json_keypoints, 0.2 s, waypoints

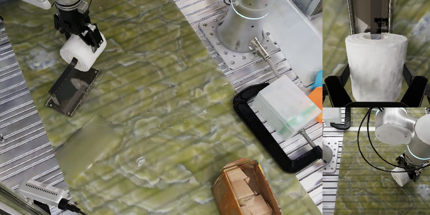R 524 -135 106, 1 0 -100, 58 -81 1, 91. Camera 629 540 990, -23 -38 -90, -88 47 3
{"arm": {"points": [523.4, -134.3, 225.6, 492.0, -89.8, 105.2, 556.6, -179.5, 105.9]}}

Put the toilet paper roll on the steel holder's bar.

{"arm": {"points": [537.9, -123.0, 225.4, 510.1, -84.9, 105.1, 566.7, -162.3, 105.7]}}
